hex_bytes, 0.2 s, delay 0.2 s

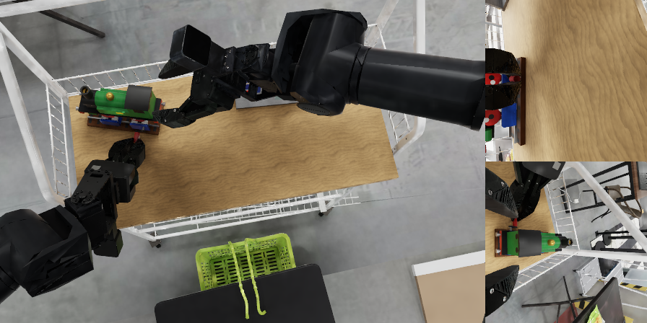R -153 773 307, -77 63 10, 12 0 99, 68. L -219 898 254, 10 70 70, -99 1 14, 10. Camera 979, 0 97 23, 100 0 0

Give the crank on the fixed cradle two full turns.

80080080080080080046980B7D380E800800800FFF
